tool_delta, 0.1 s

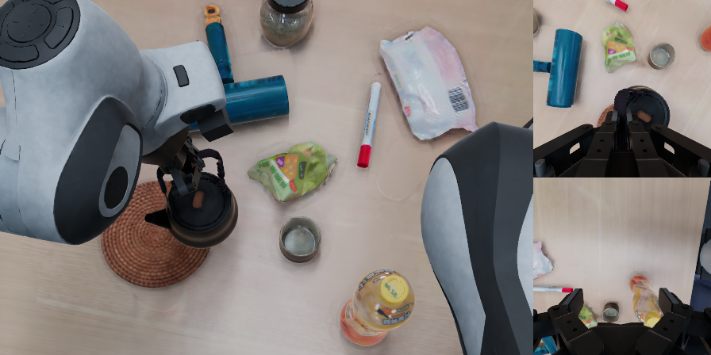R 232 586 182, 2 100 0, -16 0 -99, 85. L -88 680 293, 22 97 12, 32 4 -95, 6. Camera 889, 0 93 37, 100 0 0

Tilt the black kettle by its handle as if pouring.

L557515520493503504494
